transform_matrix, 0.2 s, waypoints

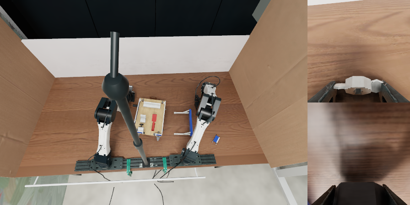R 332 -421 26, -31 0 -95, 4 -100 -1, 49. L 556 116 13, 87 -19 -46, -22 -98 -1, 48. Camera -149 -35 1010, 51 -3 -86, -5 -100 0
right matrix: 0.950 0.040 -0.309 0.332 0.041 -0.999 -0.002 -0.421 -0.308 -0.011 -0.951 0.026; gripper: 0.049
left matrix: 0.450 -0.218 0.866 0.556 -0.105 -0.976 -0.191 0.116 0.887 -0.005 -0.463 0.013; gripper: 0.048

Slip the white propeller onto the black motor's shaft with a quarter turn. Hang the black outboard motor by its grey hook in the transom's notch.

right matrix: 0.973 -0.021 -0.229 0.357 -0.020 -1.000 0.008 -0.409 -0.229 -0.003 -0.973 0.085; gripper: 0.005
left matrix: 0.464 -0.218 0.858 0.544 -0.052 -0.974 -0.220 0.108 0.884 0.058 -0.464 0.060; gripper: 0.003
